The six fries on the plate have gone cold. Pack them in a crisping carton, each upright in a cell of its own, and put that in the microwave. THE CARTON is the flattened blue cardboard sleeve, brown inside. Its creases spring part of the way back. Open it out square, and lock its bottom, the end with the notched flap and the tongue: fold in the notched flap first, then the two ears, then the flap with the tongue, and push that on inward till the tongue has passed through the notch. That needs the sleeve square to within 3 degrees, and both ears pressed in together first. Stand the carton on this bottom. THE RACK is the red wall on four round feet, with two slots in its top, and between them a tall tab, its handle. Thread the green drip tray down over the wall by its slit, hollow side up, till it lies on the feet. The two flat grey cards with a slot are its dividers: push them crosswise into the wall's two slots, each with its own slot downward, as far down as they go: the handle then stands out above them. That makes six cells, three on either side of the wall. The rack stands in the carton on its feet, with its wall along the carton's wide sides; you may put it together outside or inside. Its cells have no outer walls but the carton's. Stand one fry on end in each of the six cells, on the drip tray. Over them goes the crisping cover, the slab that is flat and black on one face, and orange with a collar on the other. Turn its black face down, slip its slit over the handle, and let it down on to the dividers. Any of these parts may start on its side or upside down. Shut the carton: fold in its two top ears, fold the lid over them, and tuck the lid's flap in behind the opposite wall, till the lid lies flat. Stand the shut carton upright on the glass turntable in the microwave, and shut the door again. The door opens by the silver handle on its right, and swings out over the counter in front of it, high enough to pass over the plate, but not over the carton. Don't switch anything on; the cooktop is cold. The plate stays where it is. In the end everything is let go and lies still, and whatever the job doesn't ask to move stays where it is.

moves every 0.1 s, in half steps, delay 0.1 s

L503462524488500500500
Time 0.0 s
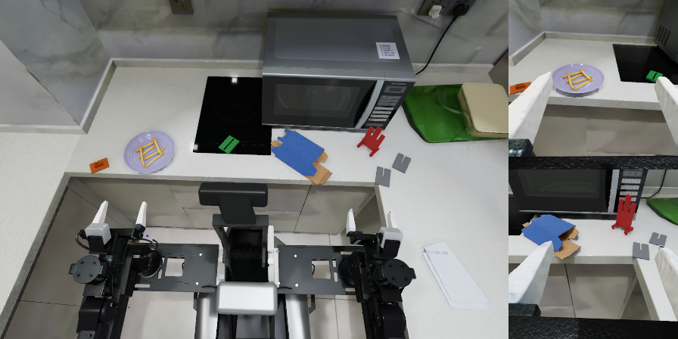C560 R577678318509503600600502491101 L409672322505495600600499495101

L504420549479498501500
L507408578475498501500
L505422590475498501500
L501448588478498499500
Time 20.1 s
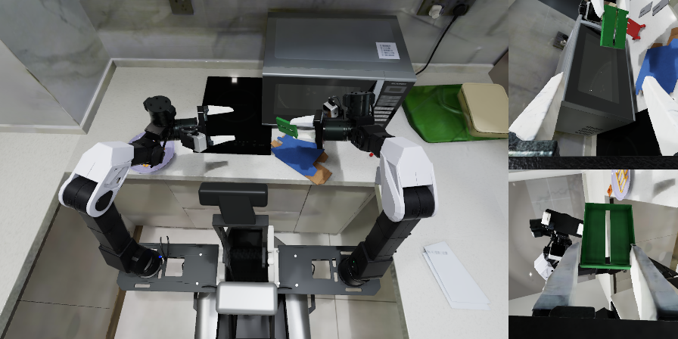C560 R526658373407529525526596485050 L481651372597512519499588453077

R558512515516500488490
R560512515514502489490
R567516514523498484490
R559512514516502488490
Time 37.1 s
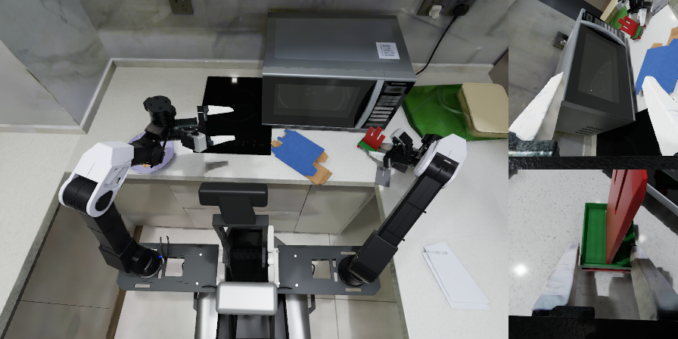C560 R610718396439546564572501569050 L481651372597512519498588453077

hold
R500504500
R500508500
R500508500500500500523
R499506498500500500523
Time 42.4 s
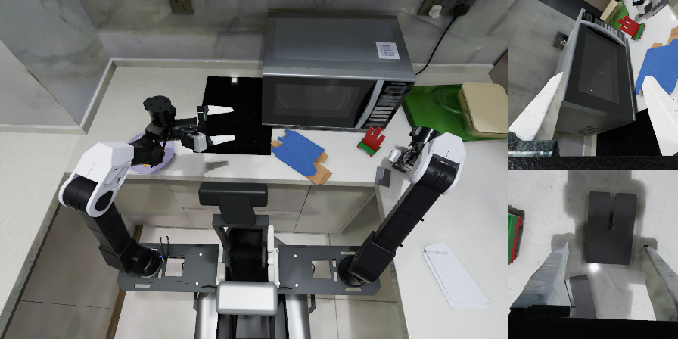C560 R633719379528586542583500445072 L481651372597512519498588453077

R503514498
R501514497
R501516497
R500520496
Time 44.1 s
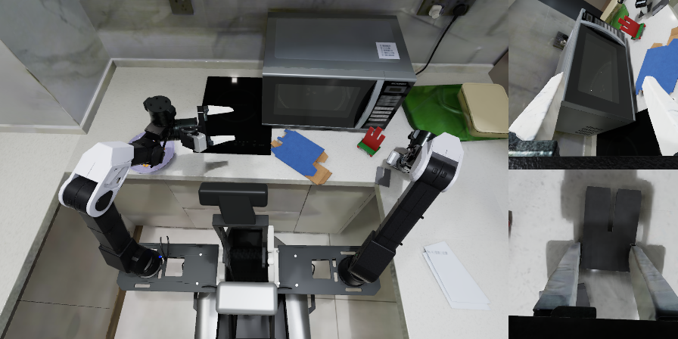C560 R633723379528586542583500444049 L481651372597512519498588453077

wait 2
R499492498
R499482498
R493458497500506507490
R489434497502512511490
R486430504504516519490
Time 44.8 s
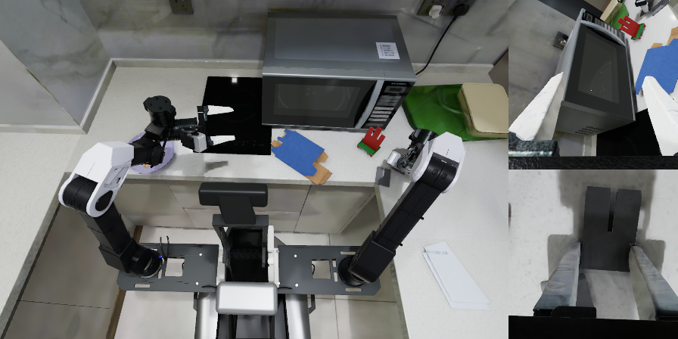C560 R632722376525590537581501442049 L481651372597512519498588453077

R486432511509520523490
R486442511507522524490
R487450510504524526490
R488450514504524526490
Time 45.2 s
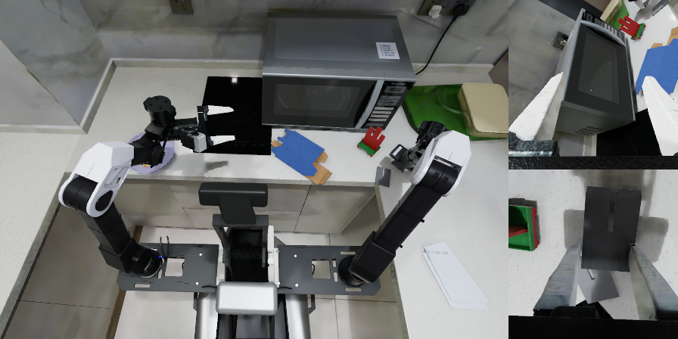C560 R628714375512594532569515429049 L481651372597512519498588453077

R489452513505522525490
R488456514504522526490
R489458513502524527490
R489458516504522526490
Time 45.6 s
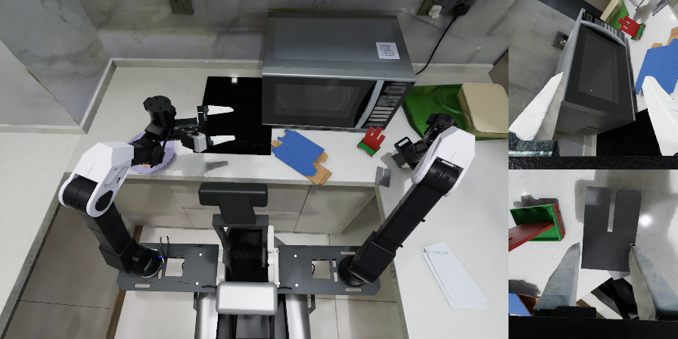C560 R624707376498595530550527418049 L481651372597512519498588453077

R489460516504522526490
R489460516502524527490
R491460517502524527490
R491462517502522527490
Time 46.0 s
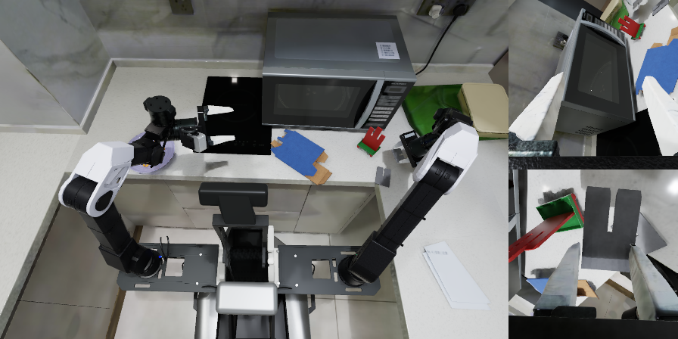C560 R620701377482594530528534410049 L481651372597512519498588453077

R490464518502522527490
R491464520502524527490
R492464521504524526490
R493464520504522526490
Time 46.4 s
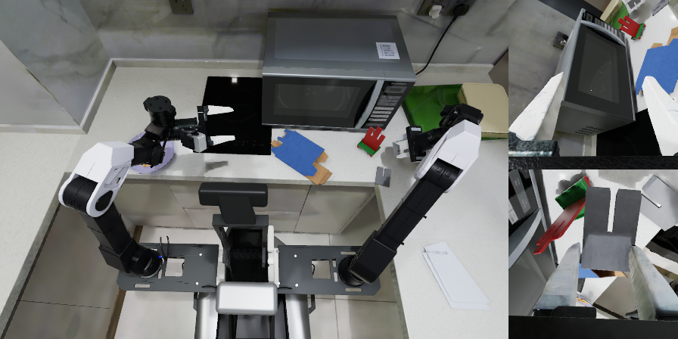C560 R618696379469590532507535407049 L481651372597512519498588453077

R492462519502522527490
R492462521502524527490
R493464523502524527490
R493464523502522527490
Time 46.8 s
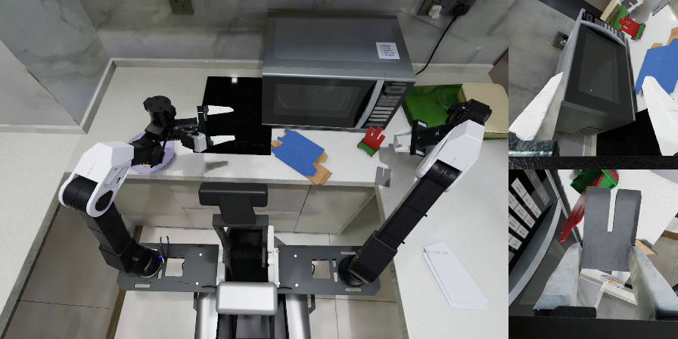C560 R615690381457582537482533407049 L481651372597512519498588453077

R494464525504522526490
R494466525502524527490
R493464523502524527490
R494462525504522526490
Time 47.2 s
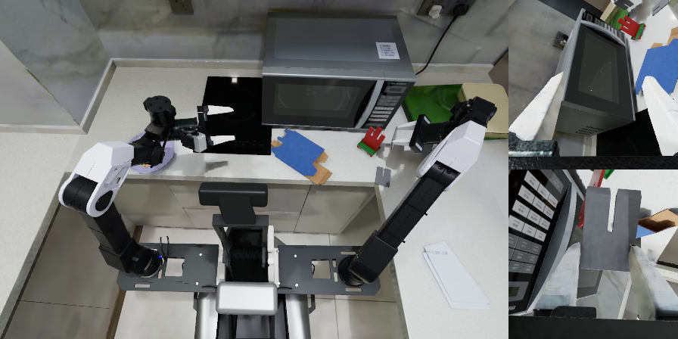C560 R613684386446571545456522413049 L481651372597512519498588453077

R495460526504522526490
R495460526504522526490
R493460527503522524490
R495458531503522524490
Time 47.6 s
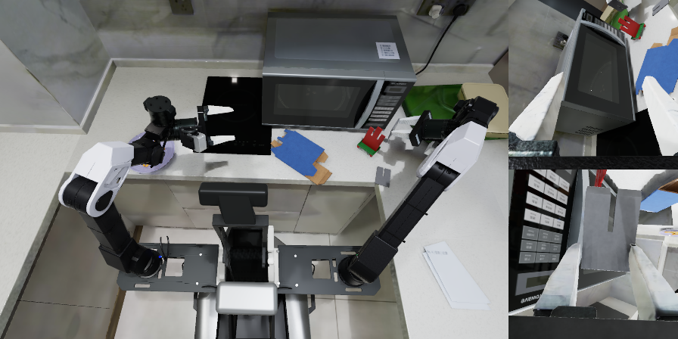C560 R612678390440559554438508422049 L481651372597512519498588453077

R494454534505522525490
R494466522507512512490
R494478506508500498490
R492480502507498496490
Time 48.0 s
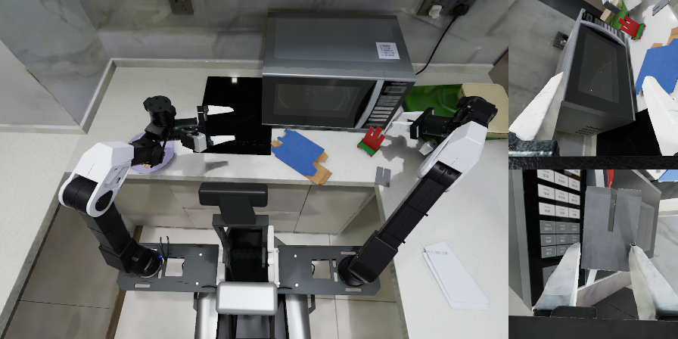C560 R612675395440551561428497431049 L481651372597512519498588453077

R493482504505498497490
R493482504505498497490
R496482505507498496490
R497486502
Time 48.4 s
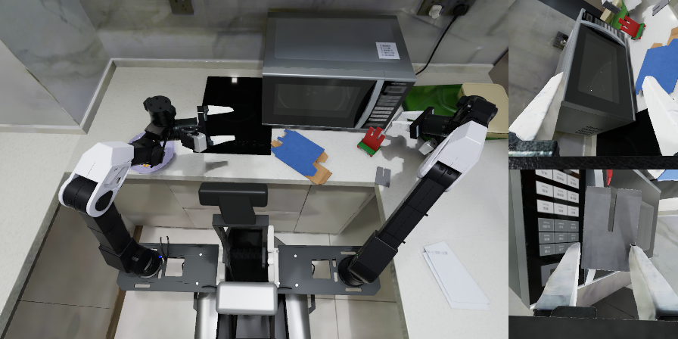C560 R612674395440551561428498431049 L481651372597512519498588453077

R498490501
R498494501
hold
hold
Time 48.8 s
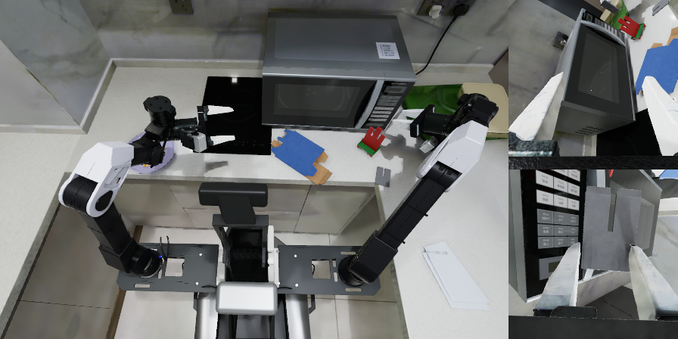C560 R612672395440550562428500430049 L481651372597512519498588453077

hold
R482506517503500501490
R467508531505498501490
R459506529504496502490
R471508522
R480514514504498500490
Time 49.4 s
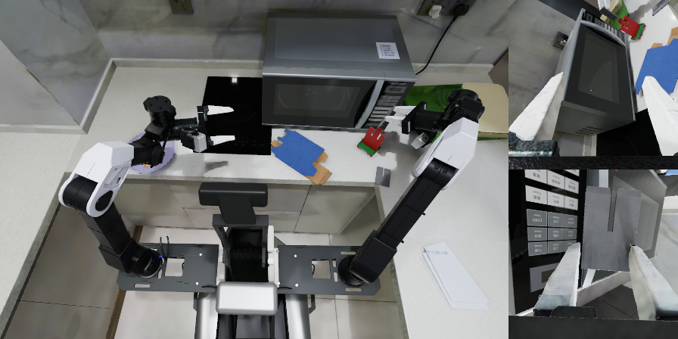C560 R607673400439548563429502430049 L481651372597512519498588453077

R486518511
R489512504
R494512501
R497514499
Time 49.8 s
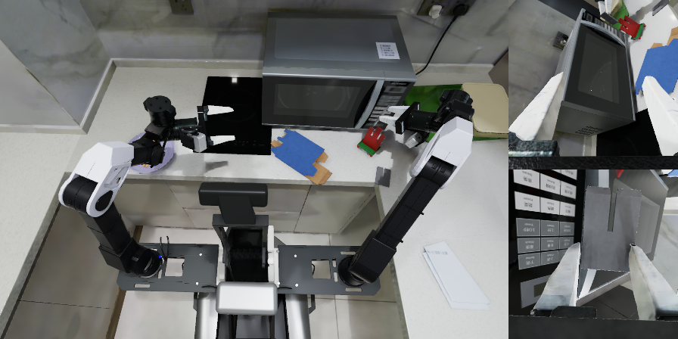C560 R604676402439547564429503429049 L481651372597512519498588453077

R499516498
R500516500
R500516500
R500512500
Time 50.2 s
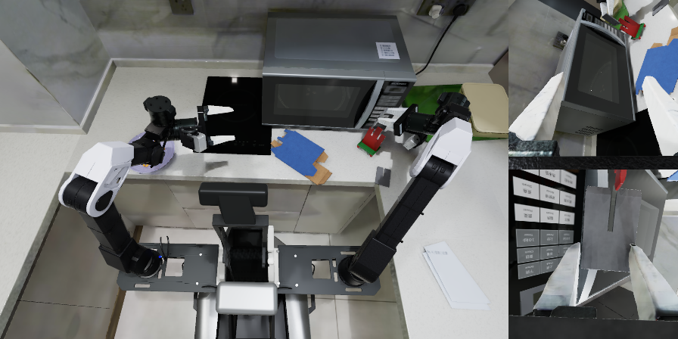C560 R604679403439547564429504429049 L481651372597512519498588453077

R499508498
R500504500
hold
hold
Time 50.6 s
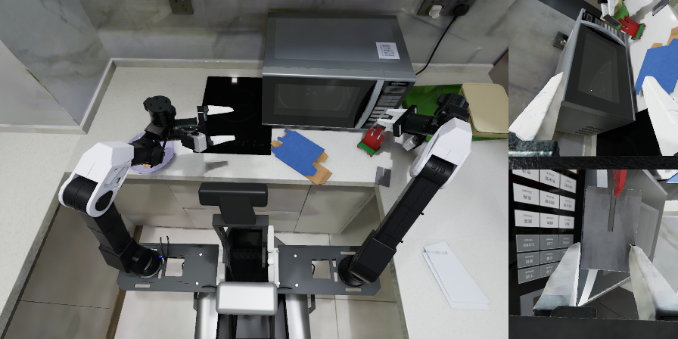C560 R604680402439547564429504429049 L481651372597512519498588453077

hold
R501510497
R502518496497502502490
R502524496
R503526498
R502530499
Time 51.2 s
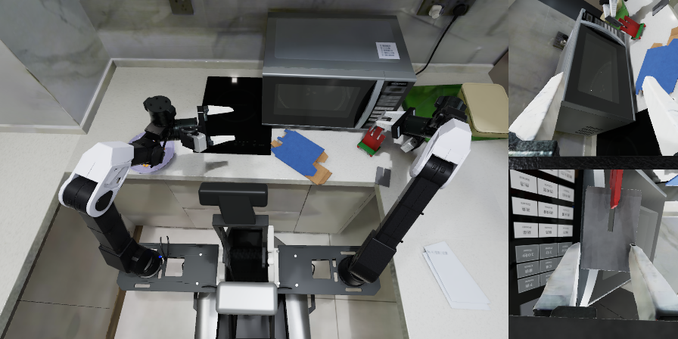C560 R604682402439547563429502430049 L481651372597512519498588453077

R502532499
R502534496
R504534495
R506528494
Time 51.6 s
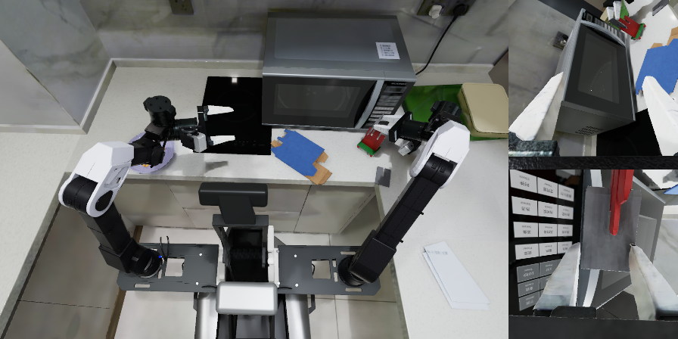C560 R604688402439547563429502430049 L481651372597512519498588453077

R508520493
R508520493
R507522496
R503528498
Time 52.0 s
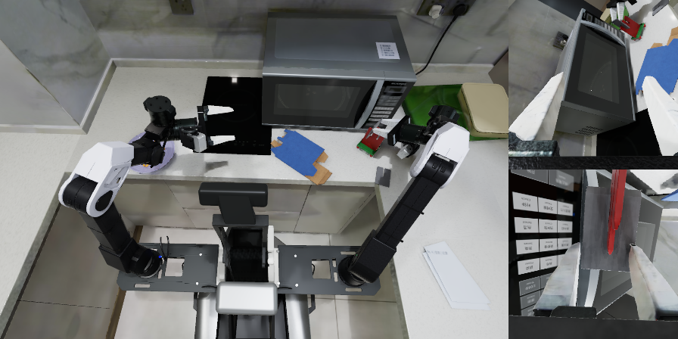C560 R604692401438547563429502430049 L481651372597512519498588453077

R502532499
R503524498
R503528498
R503534498
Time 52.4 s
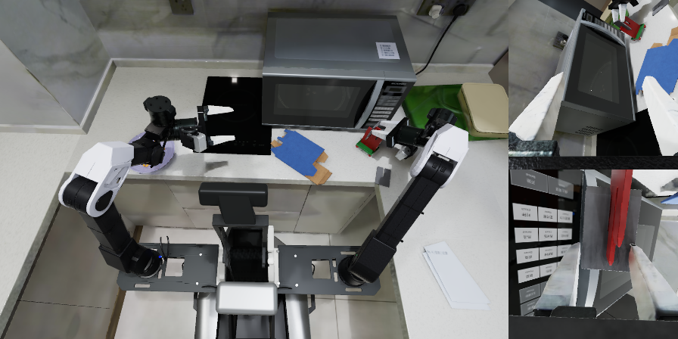C560 R604693402438546564429503429049 L481651372597512519498588453077

R503540498
R505544497495500499490
R507548496493502497490
R507554496492502498490
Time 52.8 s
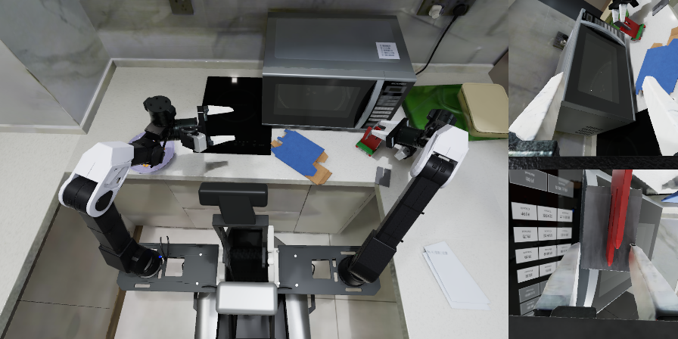C560 R604694402437543565430504429049 L481651372597512519498588453077

R507560496489502497490
R507558496488502496490
R506558494488502496490
R508556493486504497490
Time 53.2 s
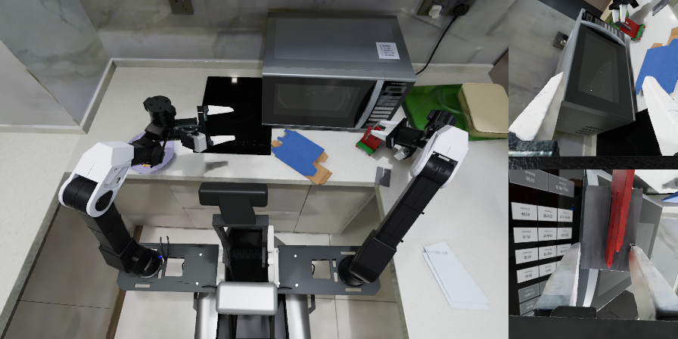C560 R604694402437542565430505429049 L481651372597512519498588453077

R508556493486504497490
R505548492488502500490
R501518497
hold
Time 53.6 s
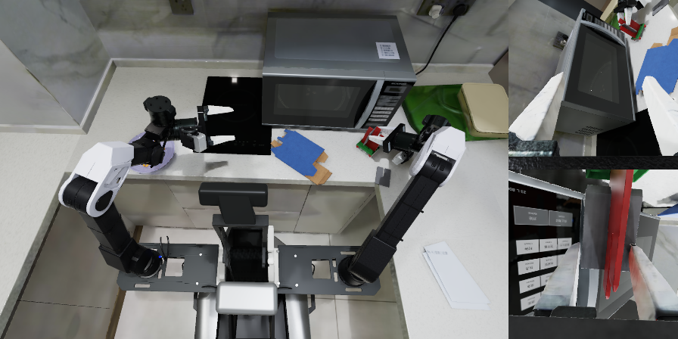C560 R604701401438547563429502429049 L481651372597512519498588453077

hold
R502504499
R502506499
R502504499500500500523
R501504502500502500523
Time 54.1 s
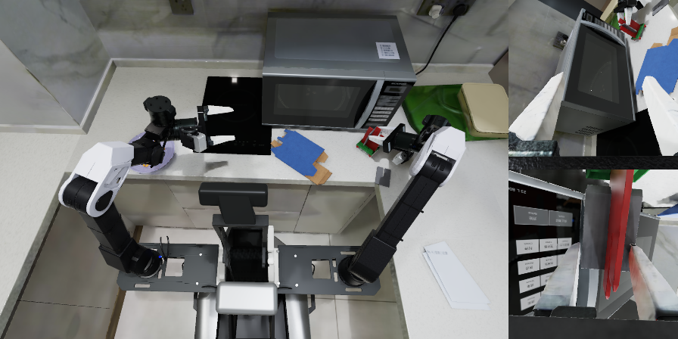C560 R604702401438547563429502429053 L481651372597512519498588453077

R500502500500500500515
R500496500
R500494500
R501494502
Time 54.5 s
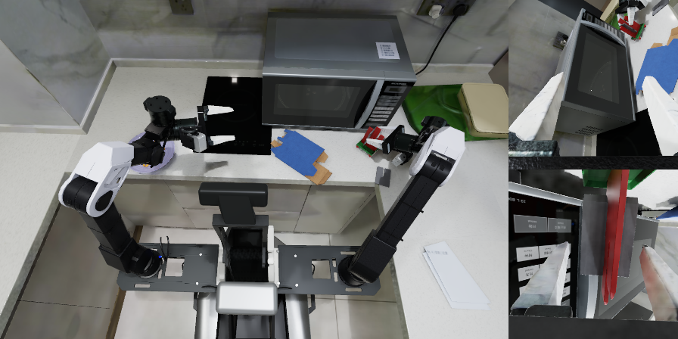C560 R604703401438548562429501429071 L481651372597512519498588453077

R501494502
R511482491
R521470480
R530458475
R531450474
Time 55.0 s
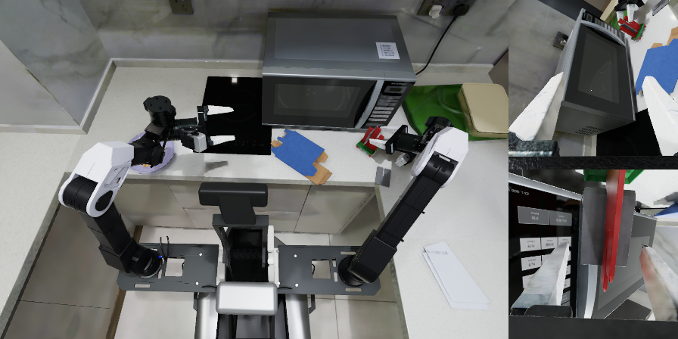C560 R607700398438548562430501429071 L481651372597512519498588453077

R530436473
R529424474
R520446486
R510476497
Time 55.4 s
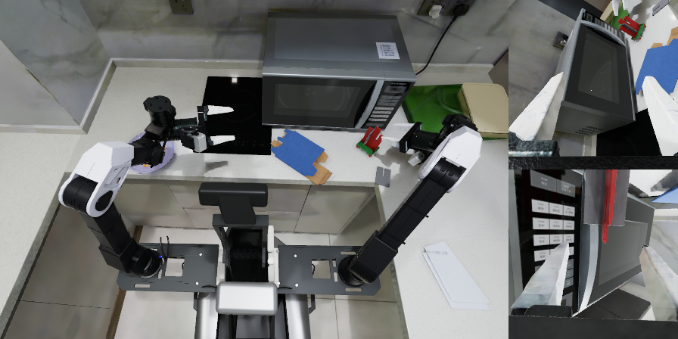C560 R612689394438548562430501429071 L481651372597512519498588453077

hold
hold
hold
R498506492503490489500
R498512485505480476500
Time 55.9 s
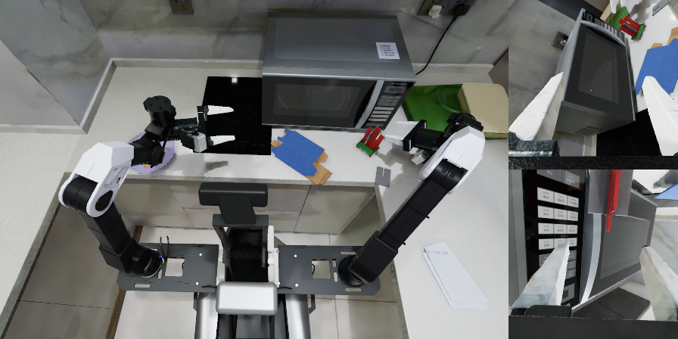C560 R612687393438548562430504428071 L481651372597512519498588453077

R499516482504478472500
R499518482505478474500
R499516482503476475500
R499516482504476472500
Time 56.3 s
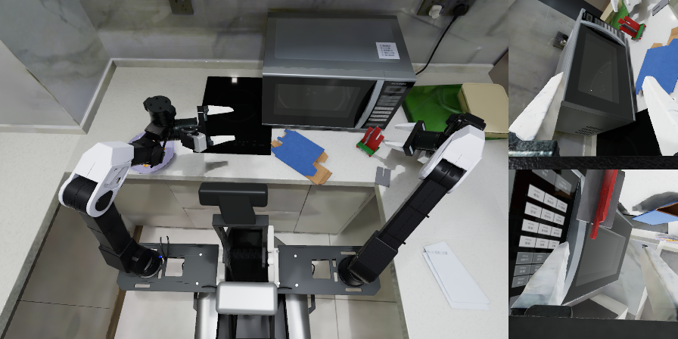C560 R612690390439556556443519420071 L481651372597512519498588453077

R500516484504478472500
R496514481504476472500
R495512480504476472500
R493510481505476474500
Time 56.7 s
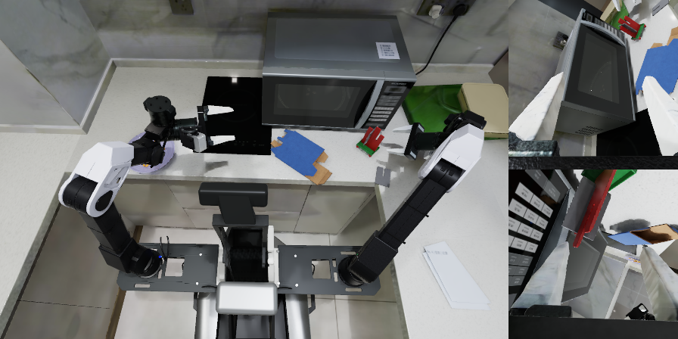C560 R613694385444568547466533412071 L481651372597512519498588453077

R493510481507476473500
R496510481506476471500
R496510481506476471500
R496508481506476471500
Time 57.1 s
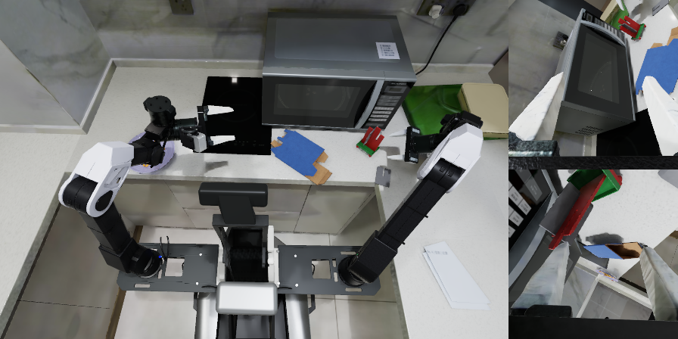C560 R613697382450577541490542410071 L481651372597512519498588453077

R495508480506476471500
R495506480508476470500
R496506481508476470500
R495506480508476470500
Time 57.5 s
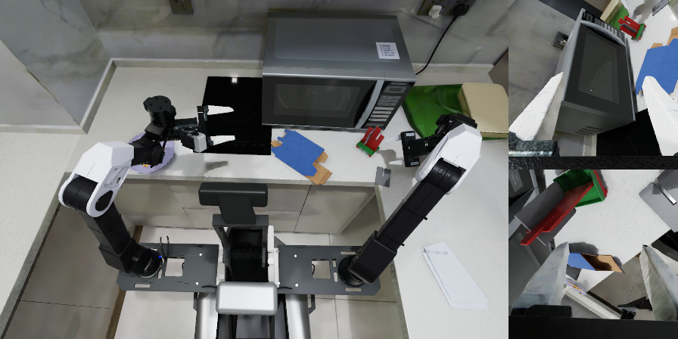C560 R613700378459584537512545412071 L481651372597512519498588453077

R493506481508476470500
R493506481506476471500
R495506480506476471500
R495506480509476472500
